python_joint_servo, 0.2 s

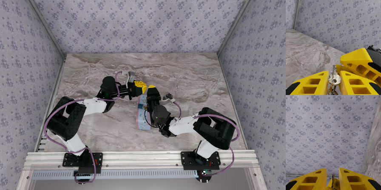R joints 59 92 31 68 52 84, 308 -51 224, 99 11 7, 7 0 -100, 15. L joints -29 97 44 54 49 -22, 317 -15 225, 21 -98 -1, -90 -20 38, 14. Camera -160 -1 958, 50 -1 -86, -1 -100 0
right.servo_j([1.025, 1.612, 0.542, 1.192, 0.908, 1.469])
right.gripper.move(0.015)
left.servo_j([-0.500, 1.696, 0.763, 0.937, 0.852, -0.383])
left.gripper.move(0.014)

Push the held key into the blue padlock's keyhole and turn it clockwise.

right.servo_j([1.023, 1.605, 0.531, 1.197, 0.903, 1.465])
left.servo_j([-0.500, 1.696, 0.763, 0.937, 0.850, -0.383])
left.gripper.move(0.011)
